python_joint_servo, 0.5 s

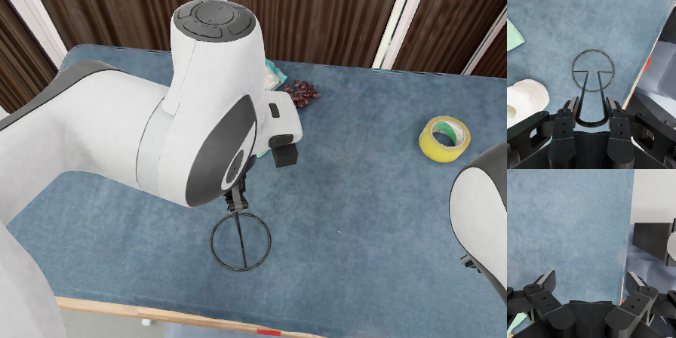R joints -1 -41 1 -153 0 112 45, 334 -252 308, 1 0 -100, -100 1 -1, 85. L joints -1 -26 -21 -144 -10 119 11, 371 84 282, -1 0 -100, -95 -32 0, 32. Camera 103 22 844, 48 5 -87, 10 -99 0
right.servo_j([-0.016, -0.717, 0.011, -2.665, 0.006, 1.961, 0.781])
right.gripper.move(0.085)
left.servo_j([-0.025, -0.453, -0.371, -2.509, -0.179, 2.072, 0.184])
left.gripper.move(0.032)

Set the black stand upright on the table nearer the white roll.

left.servo_j([0.002, -0.524, -0.244, -2.579, -0.133, 2.067, 0.417])
left.gripper.move(0.000)
